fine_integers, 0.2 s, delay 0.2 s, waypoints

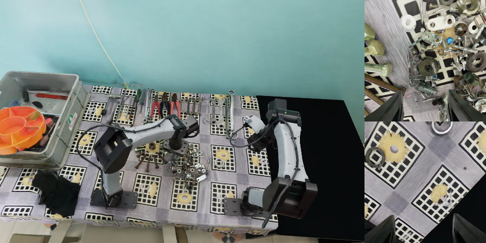R 224 -301 184, 12 11 -99, 63 -78 -1, 57. L 211 35 70, -1 1 -100, -32 -95 -1, 44. Camera -179 -10 977, 53 2 -85, 6 -100 1
22362,-30141,18358,-28977,-10165,-2234,5729,21150,3465,6978,-30940,5022,115,4448

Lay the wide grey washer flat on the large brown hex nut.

22376,-30183,18388,-28950,-10169,-2279,5800,21228,2690,5713,-31170,3305,130,4352
